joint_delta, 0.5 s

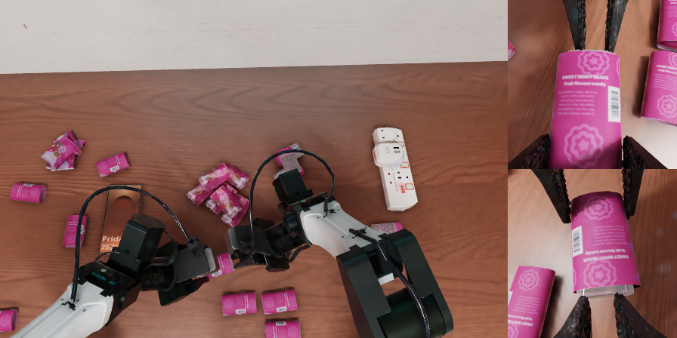R joints 20 107 54 -34 -53 -82, 241 -23 66, -23 76 -61, 97 26 -5, 17. L joints -28 79 32 -14 29 41, 225 55 71, 16 -60 -78, -96 -27 1, 42. Camera 53 -43 920, 42 -2 -91, -3 -100 0

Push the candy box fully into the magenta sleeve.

R505499500506501507501 L500500500500500500495
